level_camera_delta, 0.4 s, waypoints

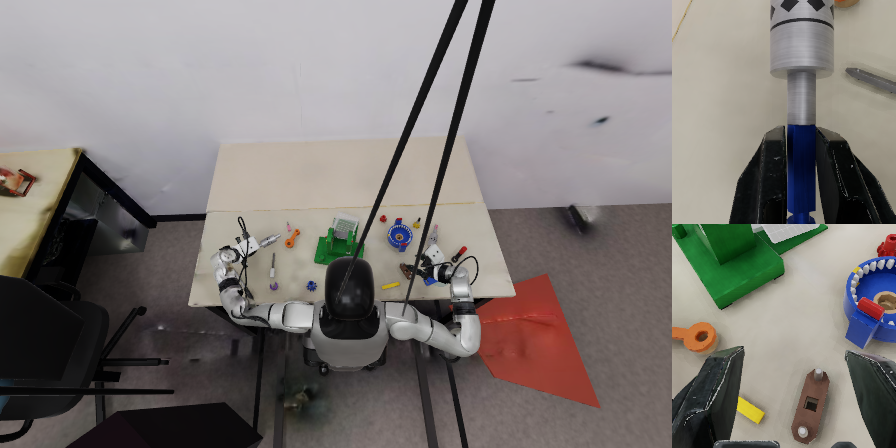R 256 979 398, -67 53 52, 66 12 74, 52. L -324 1034 476, 36 75 56, 48 37 -79, 13. Camera 1119, -1 87 49, 100 1 0

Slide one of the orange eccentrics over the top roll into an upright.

R406520506508445476499 L565455520544539514487
